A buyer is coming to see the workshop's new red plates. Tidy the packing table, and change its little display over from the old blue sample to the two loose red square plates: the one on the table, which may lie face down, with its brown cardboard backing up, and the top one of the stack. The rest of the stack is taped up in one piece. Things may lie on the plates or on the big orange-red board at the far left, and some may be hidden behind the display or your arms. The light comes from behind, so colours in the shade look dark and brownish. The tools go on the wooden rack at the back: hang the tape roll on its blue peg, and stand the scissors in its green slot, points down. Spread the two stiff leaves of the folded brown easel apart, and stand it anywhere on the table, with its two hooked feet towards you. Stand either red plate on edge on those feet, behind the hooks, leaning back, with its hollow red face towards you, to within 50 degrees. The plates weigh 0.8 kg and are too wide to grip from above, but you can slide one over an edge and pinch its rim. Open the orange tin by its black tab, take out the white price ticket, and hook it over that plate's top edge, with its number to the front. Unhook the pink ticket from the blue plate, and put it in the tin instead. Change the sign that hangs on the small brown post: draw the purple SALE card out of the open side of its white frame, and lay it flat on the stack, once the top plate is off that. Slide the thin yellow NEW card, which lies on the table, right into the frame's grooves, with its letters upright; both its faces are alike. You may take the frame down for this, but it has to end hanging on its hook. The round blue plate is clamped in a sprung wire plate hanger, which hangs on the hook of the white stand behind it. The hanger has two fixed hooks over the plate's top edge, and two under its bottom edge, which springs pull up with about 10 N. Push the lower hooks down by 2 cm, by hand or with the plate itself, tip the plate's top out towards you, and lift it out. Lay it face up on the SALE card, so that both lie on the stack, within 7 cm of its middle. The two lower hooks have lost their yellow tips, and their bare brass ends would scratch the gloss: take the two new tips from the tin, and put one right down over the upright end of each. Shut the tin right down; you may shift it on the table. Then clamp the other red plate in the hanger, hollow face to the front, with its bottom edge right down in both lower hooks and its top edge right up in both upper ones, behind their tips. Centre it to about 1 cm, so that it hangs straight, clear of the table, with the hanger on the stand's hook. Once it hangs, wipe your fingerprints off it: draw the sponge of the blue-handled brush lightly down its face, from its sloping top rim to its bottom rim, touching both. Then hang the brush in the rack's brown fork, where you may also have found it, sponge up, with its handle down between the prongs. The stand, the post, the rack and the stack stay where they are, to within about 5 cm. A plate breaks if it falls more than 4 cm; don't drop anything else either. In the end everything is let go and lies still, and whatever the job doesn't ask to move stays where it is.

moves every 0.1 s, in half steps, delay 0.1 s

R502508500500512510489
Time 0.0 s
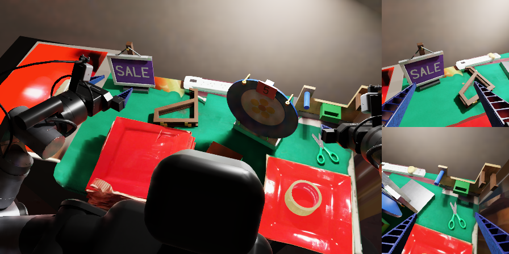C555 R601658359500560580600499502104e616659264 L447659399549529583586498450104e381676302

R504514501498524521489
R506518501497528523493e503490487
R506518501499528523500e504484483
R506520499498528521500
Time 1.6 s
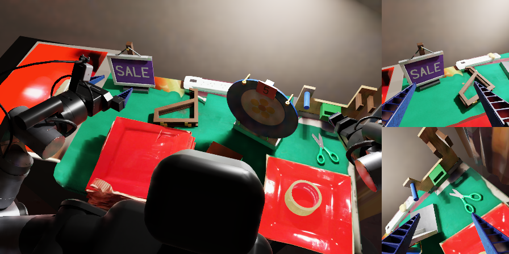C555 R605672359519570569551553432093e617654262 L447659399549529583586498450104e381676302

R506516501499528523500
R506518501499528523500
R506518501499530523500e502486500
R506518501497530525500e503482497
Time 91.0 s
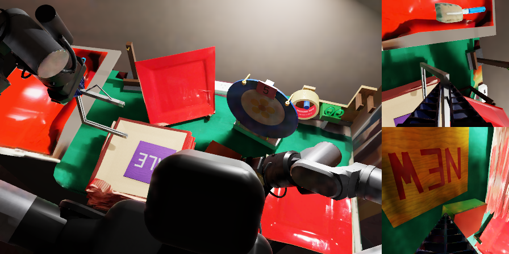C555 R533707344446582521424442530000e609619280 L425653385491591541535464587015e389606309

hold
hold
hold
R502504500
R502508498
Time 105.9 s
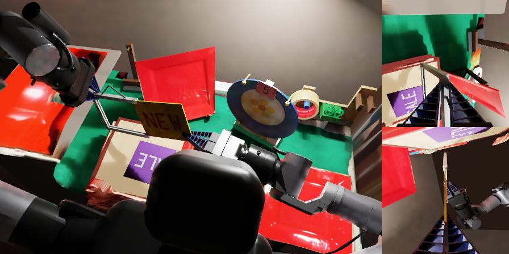C555 R495658354409497542459484410003e611656283 L437655382513592536526462589015e387611310

R494504501503500505500
R492504502503500505500
R494502501
R494504501501500504500
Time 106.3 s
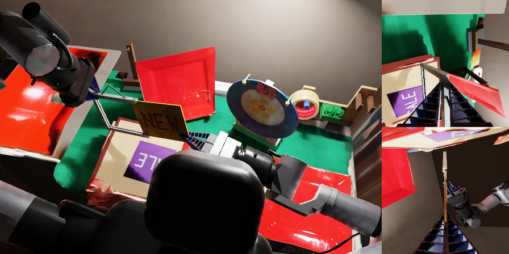C555 R493660354410494542459484410003e610661284 L437655382513592536526462589015e387611310

R494506501501500506500
R496504501
R496504501501502504500
R496508499503502505500
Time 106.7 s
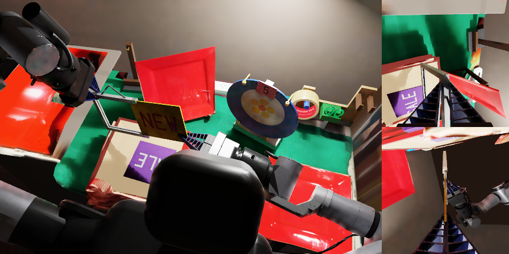C555 R492661354410491543459484410003e609665285 L437655381513593536526462589015e387611310

R496508499
R500504500
hold
hold
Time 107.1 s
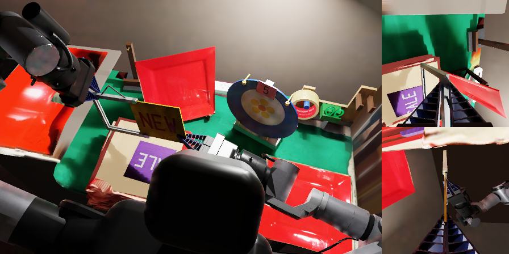C555 R491662354410489543459484410003e608668284 L437655381513593536526462589015e387610310

hold
L519494492
L539488483
L549486481
L549488481
L549488479
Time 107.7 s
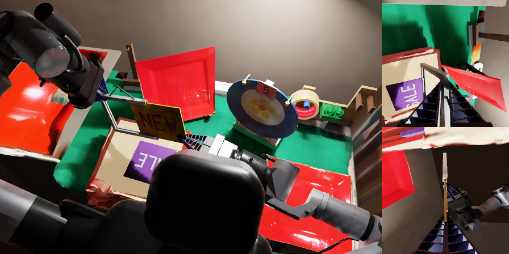C555 R492662354410488543459484410003e608668284 L444653378513593536526462589015e391605309

L547486480
L547486482
L545488482
L528492490
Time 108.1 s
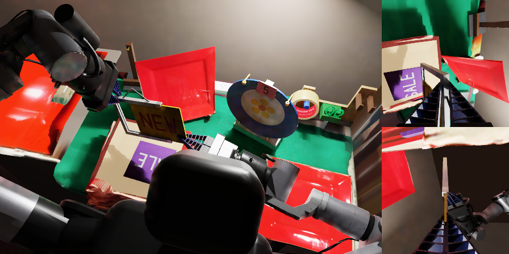C555 R492662354410488543459484410003e608668284 L454650374513593536526462589015e396598307

L523494491
L525494491
L527492490
L519494492
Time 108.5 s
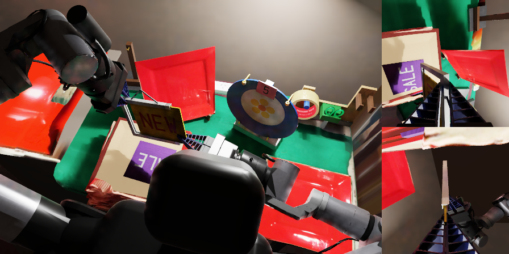C555 R492662354410489543459484410003e608668284 L459648372513593536526462589015e399595307

L515496495
L513496495
L511496495
L511496495
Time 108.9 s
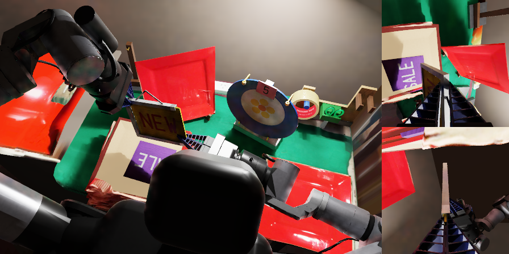C555 R492662354410489543459484410003e608668284 L462648371513593536527462589015e401593306

L513496495
L513496495
L508498498
hold
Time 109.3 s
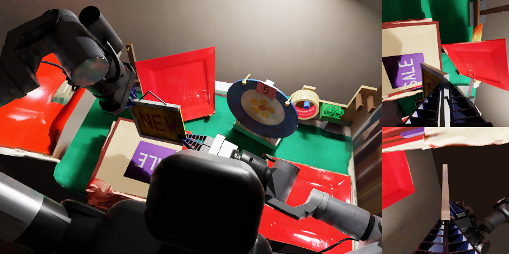C555 R492662354410489543459484410003e608668284 L464647370513593536527462589015e403592306

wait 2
R500500500500500500518
R500500500500500500518
R500500500500500500512
hold
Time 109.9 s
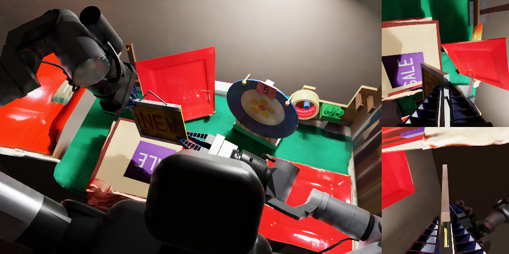C555 R492662354410489543459484410019e608668284 L465647370513593536526462589015e403592306

hold
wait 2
R527494492496500501500 L475508516
R553488482493502504500 L449514529
R563488478493504504500 L438518534498498502490
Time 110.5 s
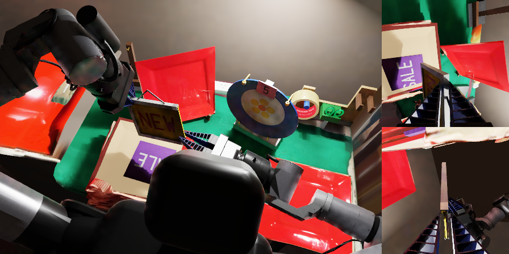C555 R495661353411489544459482411020e610665282 L461648372513592536527462588015e401593307

R545498488485504507481 L447516540499498504490
R529506502479506509481 L449516550499496506490
R522508506477508509492 L450516552499494506490
R522510506477508509500 L452514551499492506490
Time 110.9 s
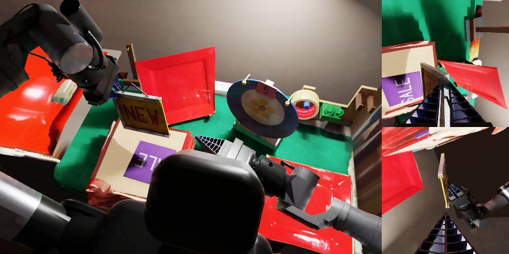C555 R504660352413489548457470415000e614660274 L450651381509593536527463589015e399596309

R522510506478508511500 L452514553500492508490
R522512506478508511500 L452514553502492510490
R521512504477506509500e506492478 L452514553502492510490
R523514503475506509500e506488480 L450516552502494508490
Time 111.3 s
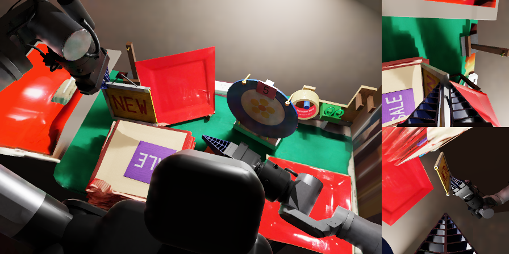C555 R509662353417491555455453424000e614661269 L441654392501593537524464590015e402596313

R523514501478508511500 L450516552502494508490
R523516501478508511500 L450518552504494507490
R522516499478508511500e505492476 L452518553503494505490
R522516499478508511500 L451520549503494505490
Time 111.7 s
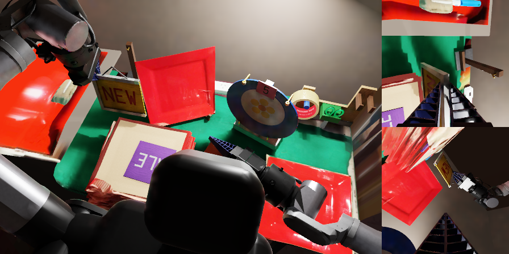C555 R513665354421494560456438436000e615660264 L431657403495592539523463590015e405596317

R522518497478506511500 L459522554503494505490
R524520497478506511500 L464524559503494505490
R524518497478508511500 L468524558505494503490
R524520497478508511500 L492524559505490503490
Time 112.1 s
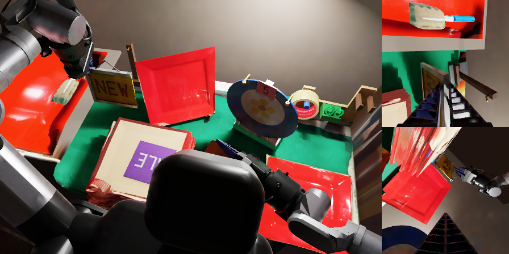C555 R518669354424498565459424449000e616658260 L423661414490591541520461590015e409598324

R521522495478508511500 L515526560505488503490
R522520497478508513500 L527524560507490503490
R520520496478508513500 L530522553505488503490
R520522498478508511500 L542520550505488505490
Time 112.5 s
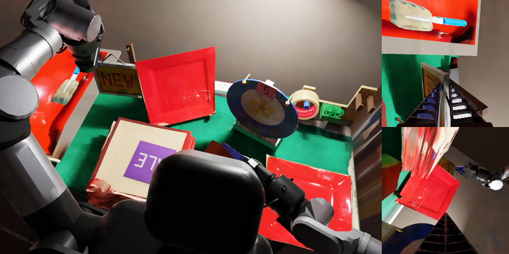C555 R523673353428502570463414465000e617655256 L426666426485589544514458590015e418600332

R520520496480506511500 L546518549507488505490
R522522497476508513500 L524512527504494501490
R524526499471510517500 L506504509
R525526501467512519500
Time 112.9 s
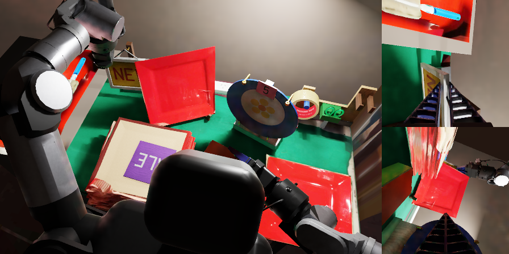C555 R528678353432508573471406483000e617652254 L433669434481587546509455589015e428603338

R525526501467512519500
R520526500469510519500
R521524502469510519500
R521524502469510519500
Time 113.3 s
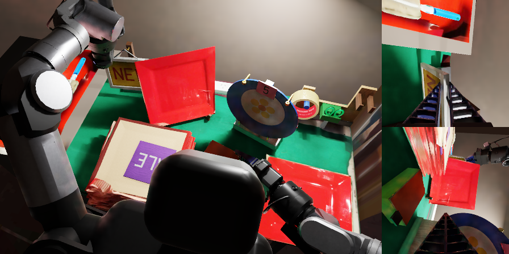C555 R533683354437516576485401508000e617647253 L433669434481587546509455589015e428603338

R518522500469510519500
R518522500469512519500
R516522499469512519500
R516522497469512519500
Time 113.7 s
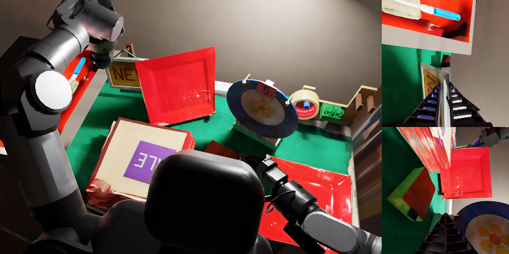C555 R537688354440524577501405531000e617642253 L433669434481587546509455589015e428603338

R516522497469512519500
R515522495469512519500
R515522493469514519500
R514522491469514519500
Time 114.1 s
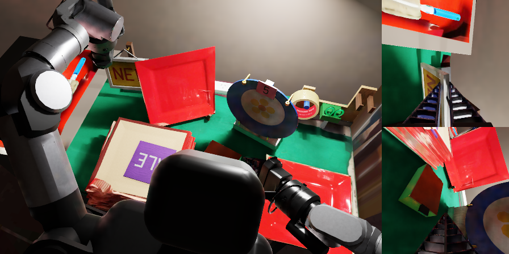C555 R541693353444533576519416551000e617637254 L433669434481587546509455589015e428603338

R510522490471512519500
R508522490471512519500
R510524490469514519500
R506522490471512519500
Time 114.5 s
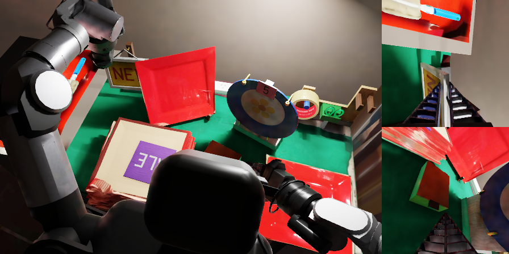C555 R543698351446542573536433565000e616633254 L433669434481587546509455589015e428603338

R504520491471512519500
R501518494472512520500
R499516496472512522500
R496516499472512522500
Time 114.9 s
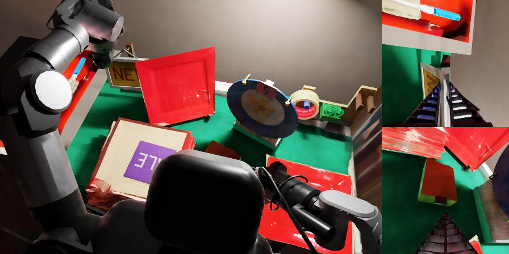C555 R543702349446549568551455574000e616631256 L433669434481587546509455589015e428603338

R494514499474512522500
R496506501486506513500
R498506500488504513500 Le493506504
R494510501483508516500 Le493506504
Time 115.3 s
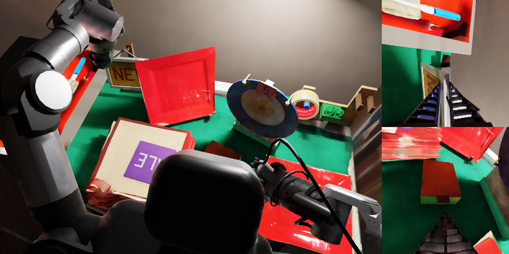C555 R543705349443552564561475575000e616631259 L433669434481587546509455589015e428603338

R495510503483508514500
R494508501485508514500
R495508503483508518500
R494508501483508518500
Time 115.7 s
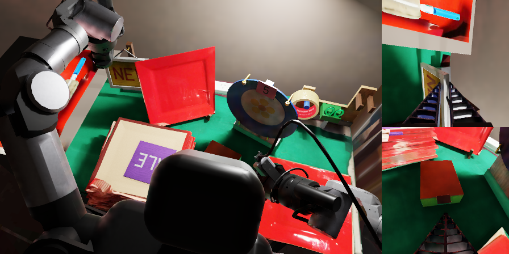C555 R541706349441553561568492573000e616630261 L433669434481587546509455589015e427604338

R498504502492504508500
hold
Re501508496
Re503510495
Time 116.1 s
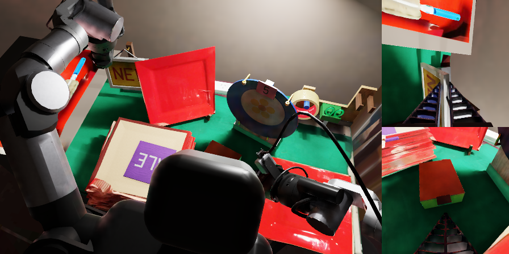C555 R540707349439553559570499572000e615629264 L433669434481587546509455589015e427604338

hold
R504500501
R504502501
hold
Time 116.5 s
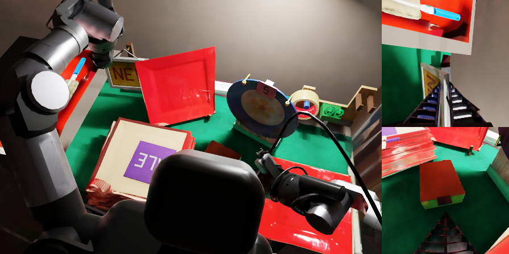C555 R540707349439553559570500572000e616630263 L433669434481587546509455589015e427604338

hold
hold
hold
L505502513
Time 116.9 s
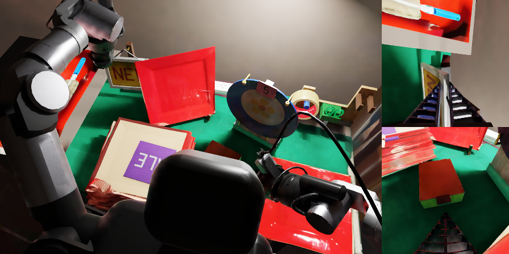C555 R541707349440553559570500572000e616630263 L433669434481587546509455589015e427604339

L510506528498500498490
L509504523
L503502522
L503502524
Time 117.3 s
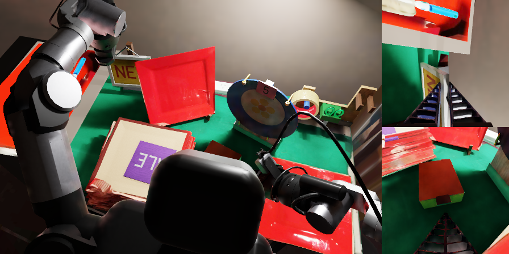C555 R541707349440553559570500572000e616630263 L434670438481587545509456589015e431608342

L504502520
L500506510
L501512504
L502514502
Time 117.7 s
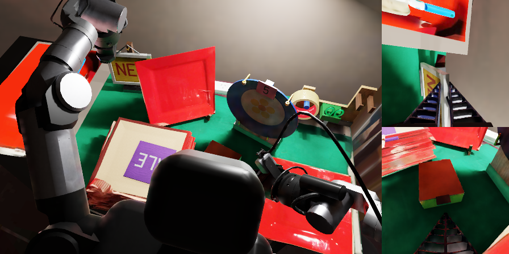C555 R541707349439553559570500572000e616630263 L434671441482587545509456589015e434611345

L500514500
L498514500
L498514500
L498510500
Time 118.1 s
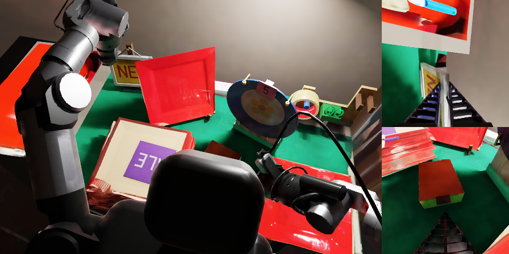C555 R541707349439553559570500572000e616630263 L435673441482587545509455589015e433612345

L500506498500500500520
L500506498500500500520
L500502498500500500516
hold
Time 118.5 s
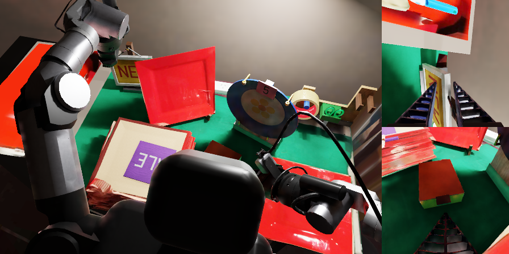C555 R541707349439553559570500572000e616630263 L435674441482587545509455589033e433612345

hold
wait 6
R488498509
R475498518
R479492515
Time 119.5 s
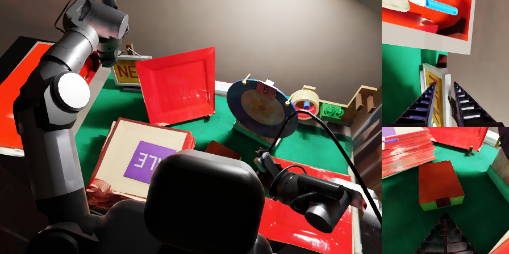C555 R539707350439553559570500572000e616630264 L435674441482587546509455589034e433612345

R486486511
R491478504
R494474501502500502500
R493462504503500503500
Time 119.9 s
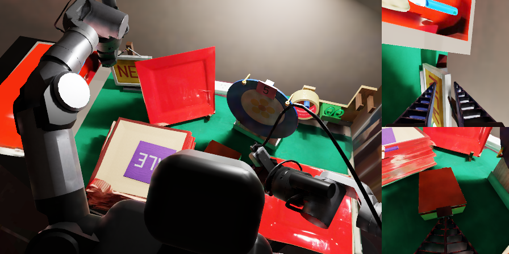C555 R537704352439553560570500571000e616632266 L435674441482587546509455589034e433612345

R487452507503500503500
R480442511505498503500
R478438513505498505500
R473438518507500505500
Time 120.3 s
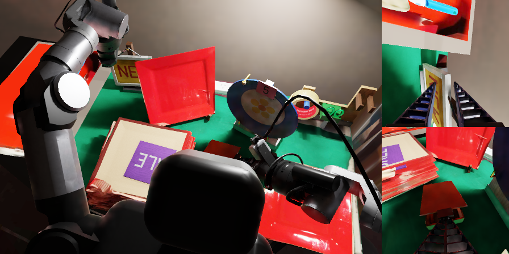C555 R534696354438550560570501571000e615629265 L435674441482587546509455589034e433612345

R469442519507500503500
R462448521507498503500
R458452523505498505500
R453460529505500505500
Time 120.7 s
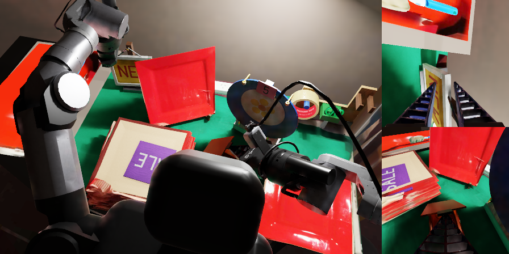C555 R527683358436545562570500572000e614628269 L435674441482587546509455589034e433612345

R452466533507500505500
R448476534507498505500
R448484534505500503500
R446492536503502503500e485552565
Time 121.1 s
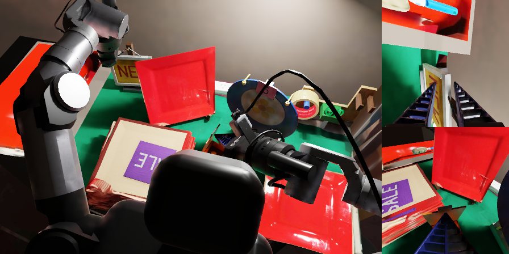C555 R517677365434540564570500572000e613631279 L435674441482587546509455589034e433612345

R445496537505500505500e481558563
R495502507497506503500
R546506476487514497500
R544502478491512496500
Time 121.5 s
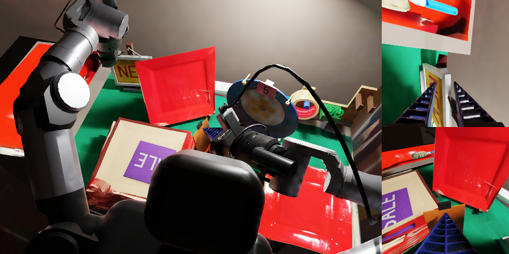C555 R512677368436540565572502570000e610638287 L435674441482587546509455589034e433612345

R518506490489516496528
R516516497483526496528
R511516494483528496520
R511516495481528496500
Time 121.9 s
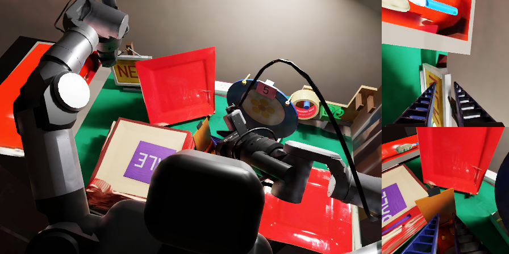C555 R517680366448549569582507557026e610635286 L435674441482587546509455589034e433612345

R511518495481528496500
R511518495483530496500
R510520492482530494500
R510522490482530494500
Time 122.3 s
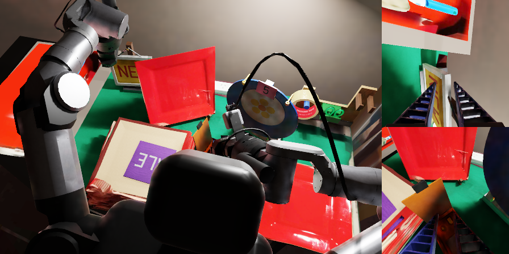C555 R520683366463559571592511539028e606635294 L435674441482587546509455589034e433612345

R512520491483532496500e462508551
R513520493483532496500e459510548
R511518495483532496500
R514520497483532496500
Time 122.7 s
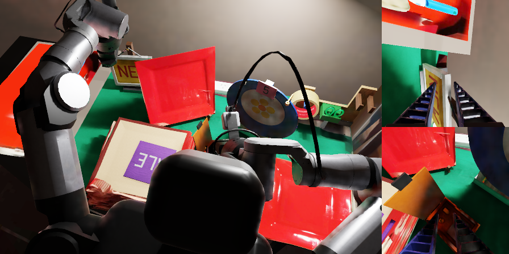C555 R523689363484571568599511512028e597636306 L434674441482587546509455589034e433612345

R516520499482532494500
R516522499482532494500
R512520491484532493500
R515520482484532493500
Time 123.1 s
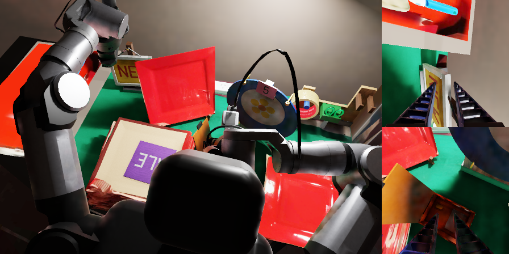C555 R525693362502580560599507488028e588634313 L434674441482587546509455589034e433612345

R508510490491520496500
R506504489497512497500e482466504
R504502483499512496500e484458501
R505500485499510496500
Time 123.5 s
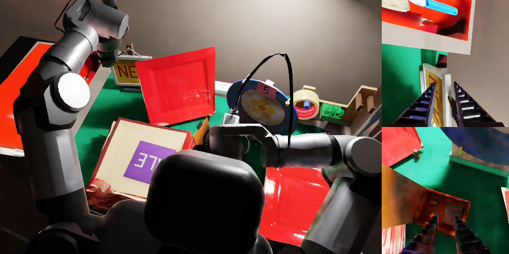C555 R527696359512584554596503474028e582632317 L434674441482587546509455589034e433612345

R503502487500508498500
R504502489500508498500
R503502487499508496500e485466499
R503502487500508498500e483460496
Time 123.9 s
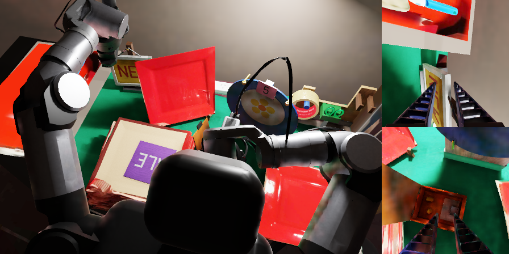C555 R527696356516584552595501468028e580629317 L434674441482587546509455589034e433612345

R504498491500508498500
R503502493
hold
Re497488497
